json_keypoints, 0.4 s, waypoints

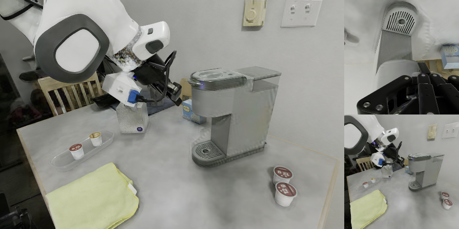R 616 -121 248, 59 -12 -80, 19 98 0, 0. Camera 269 -427 446, 64 61 -46, 66 -75 -6
{"arm": {"points": [545.4, -106.7, 344.3, 613.9, -130.5, 248.1, 617.7, -110.9, 248.1]}}

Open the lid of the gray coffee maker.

{"arm": {"points": [554.9, -117.1, 346.6, 626.2, -142.5, 252.9, 630.4, -122.4, 252.9]}}
